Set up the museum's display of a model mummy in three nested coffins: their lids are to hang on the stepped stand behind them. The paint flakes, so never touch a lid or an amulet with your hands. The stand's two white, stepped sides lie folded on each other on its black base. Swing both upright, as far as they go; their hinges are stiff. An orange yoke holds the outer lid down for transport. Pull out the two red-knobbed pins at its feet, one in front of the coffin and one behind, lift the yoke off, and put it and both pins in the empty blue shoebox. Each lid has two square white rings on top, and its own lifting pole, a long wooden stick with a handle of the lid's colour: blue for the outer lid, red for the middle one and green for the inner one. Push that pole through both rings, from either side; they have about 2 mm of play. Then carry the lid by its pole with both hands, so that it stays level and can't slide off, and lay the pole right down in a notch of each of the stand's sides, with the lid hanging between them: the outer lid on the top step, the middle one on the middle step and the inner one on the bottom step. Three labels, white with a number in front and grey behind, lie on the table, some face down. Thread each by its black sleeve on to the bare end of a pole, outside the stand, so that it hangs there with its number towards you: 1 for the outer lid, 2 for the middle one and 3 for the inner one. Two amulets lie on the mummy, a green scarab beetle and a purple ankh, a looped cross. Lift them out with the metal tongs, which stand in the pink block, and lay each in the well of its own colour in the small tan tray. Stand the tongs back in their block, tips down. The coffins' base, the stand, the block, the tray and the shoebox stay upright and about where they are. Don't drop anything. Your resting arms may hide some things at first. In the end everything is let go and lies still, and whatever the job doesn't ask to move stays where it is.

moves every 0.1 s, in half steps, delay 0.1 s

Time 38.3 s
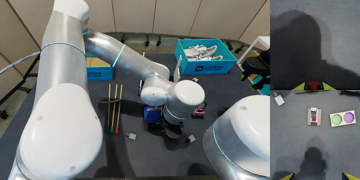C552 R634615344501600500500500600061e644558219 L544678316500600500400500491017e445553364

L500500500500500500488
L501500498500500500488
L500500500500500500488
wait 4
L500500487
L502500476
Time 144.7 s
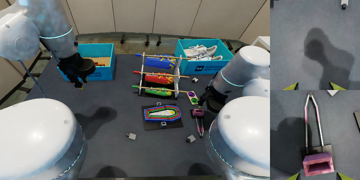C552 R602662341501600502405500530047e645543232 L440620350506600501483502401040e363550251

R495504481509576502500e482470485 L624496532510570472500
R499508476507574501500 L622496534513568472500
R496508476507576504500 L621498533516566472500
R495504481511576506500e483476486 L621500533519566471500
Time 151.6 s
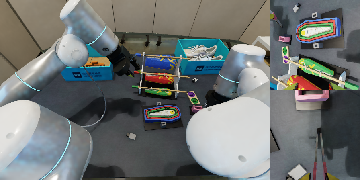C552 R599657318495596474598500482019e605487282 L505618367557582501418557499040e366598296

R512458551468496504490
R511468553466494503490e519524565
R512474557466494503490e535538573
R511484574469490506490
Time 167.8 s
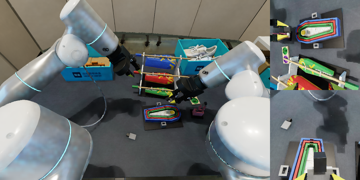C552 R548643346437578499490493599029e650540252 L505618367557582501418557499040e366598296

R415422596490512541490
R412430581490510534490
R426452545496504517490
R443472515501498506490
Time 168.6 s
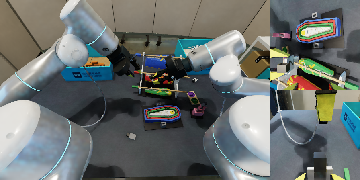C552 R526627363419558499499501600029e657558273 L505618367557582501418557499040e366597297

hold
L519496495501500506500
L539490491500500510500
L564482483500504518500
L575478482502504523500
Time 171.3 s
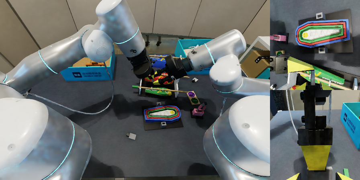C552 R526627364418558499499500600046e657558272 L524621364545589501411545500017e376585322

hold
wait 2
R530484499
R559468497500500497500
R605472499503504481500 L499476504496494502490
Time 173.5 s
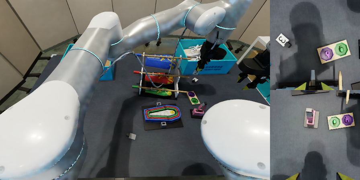C552 R636620348497600500499500600047e629519225 L599638394501600500485500401017e478567364

R514500496e481472507 L492598506
R504502495 L500556500
R500504497 L498536499
L501516498
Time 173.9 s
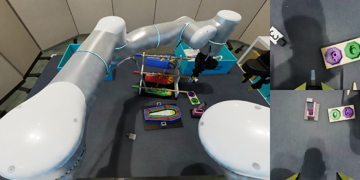C552 R639620347500600500500500600047e626516226 L598654395499600499486499401017e481570364

Re492486506 L501508498
Re492486506 L503504497
L503504500
L503504500
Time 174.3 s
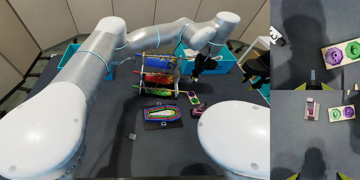C552 R639620347500600500500500600047e625514226 L598655395499600499486499401017e481570364

L501504498
L501502498
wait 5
L494500501
L489500501
L482500503
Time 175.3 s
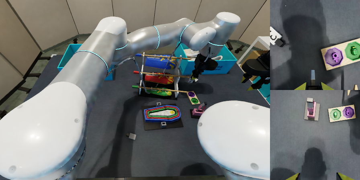C552 R639620347500600500500500600047e625514226 L598656395499600499486499401017e481570364

L478498505
L476498504
L477498502
L479500503
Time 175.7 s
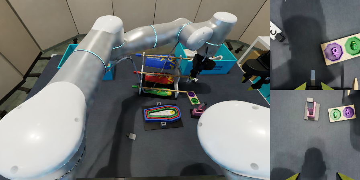C552 R639620347500600500500500600047e625514226 L594656395499600499486499401017e477569365

L479500503
L475500505
L472500505
L468500504
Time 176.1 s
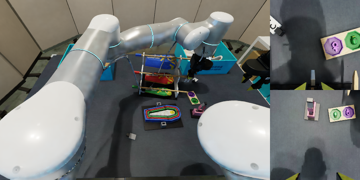C552 R639620347500600500500500600047e625514226 L591656396499600499486499401017e474568365

L465500505
L471500504
L476500504
L489500501
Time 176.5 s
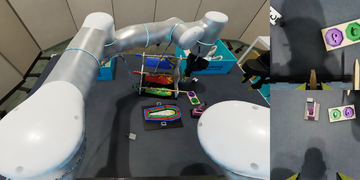C552 R639620347500600500500500600047e625514226 L585656397499600499487499401017e469567366

L494500501
hold
hold
L497500500500500500525
L497500500500500500525
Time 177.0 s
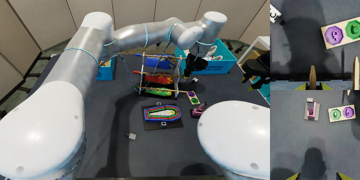C552 R639620347500600500500500600047e625514226 L585656397499600499486499401019e468567366

L499500502500500500520
hold
hold
hold
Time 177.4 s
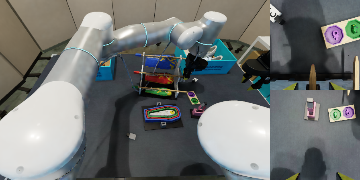C552 R639620347500600500500500600047e626514227 L584656397499600499486499401040e468567366

hold
R495524527500488500531 L500466500
R491548555500476500531 L500432500
R478580586499464502518 L507384501
R476592607500456500500 L508360499502502494500
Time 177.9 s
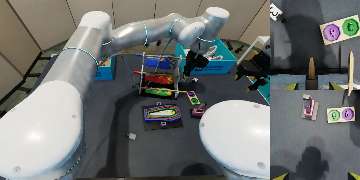C552 R638626354501600500488500599076e631517235 L583649397497600499486499401040e466566366

R474600619499454502500 L470376483503522484500
R476598620499454502500 L427400468502542476500
R482598622500456500500 L377446463506552477500
R482596622500456500500 L364474457509556476500
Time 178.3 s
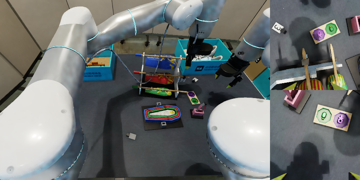C552 R633646376500600500455500589077e645528261 L575626393510600500466503406040e449563365

R483596621500456500500 L357492444512560479500
R483596621502460501500 L358496439514558477500
R484580604500476500500e512586601 L359494438516556474500
R487562588500488500500 L358496439518556476500
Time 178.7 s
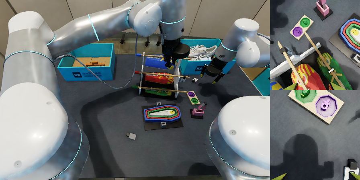C552 R628665399500600499430500571077e652543285 L550622385528596501431521431040e411565354

R492532566 L361496439520554475500
R496518549 L365494440522552474500
R501508524 L366492439525550474500
R500504510 L367492441526548472500
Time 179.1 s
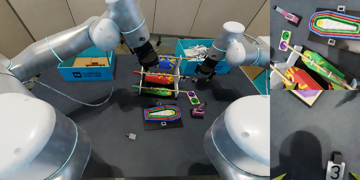C552 R626672410500600500427500568077e652552296 L524619376545589501415544471040e380577327

L397494451521534478500
L424496466513520485500
L465496479506510492500
L488498493
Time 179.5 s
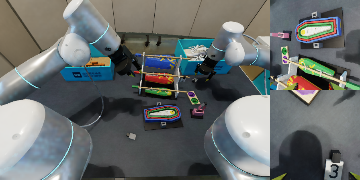C552 R626672411500600500427500568077e651553297 L506618368557582501418557499040e365591298

L501498496
hold
hold
hold
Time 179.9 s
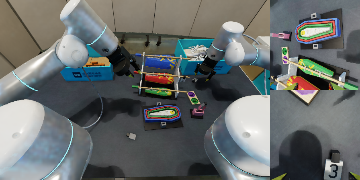C552 R626672411500600500427500568077e652553297 L505618367558582501418558499040e365593295

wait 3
R500510503
R499522507
R498538509
R496546507
R499546504
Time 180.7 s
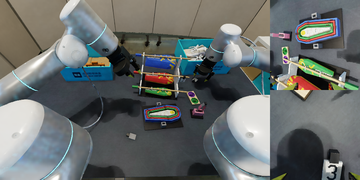C552 R626677412500600500427500568077e652556299 L505618367558582501418558499040e365593295

R502542501
R503530500
R503522497
R501512498
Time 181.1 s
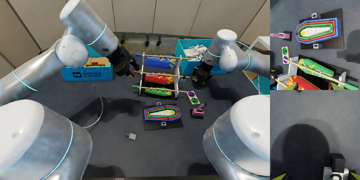C552 R625683413500600500427500569077e652561301 L505618367558582501418558499040e365593295

R500506497
R500502500501500498460
R500502500501500498460
R500502497498500499460
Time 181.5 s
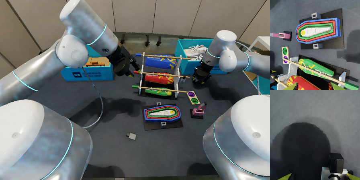C552 R626684413500600501427500569054e652561301 L505618367558582501418558499040e365593295

R500502497498500499460
R498500499500500500468
R500500500500500500472
R501500498500500500472
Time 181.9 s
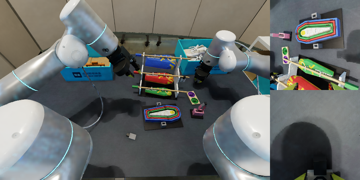C552 R625684413500600500427500569029e652560301 L505618367558582501418558499040e365593295

R501500498500500500472
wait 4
R505480488
R506462477
R508422462500506503490
R500394453501512506490
R496372452502518510490
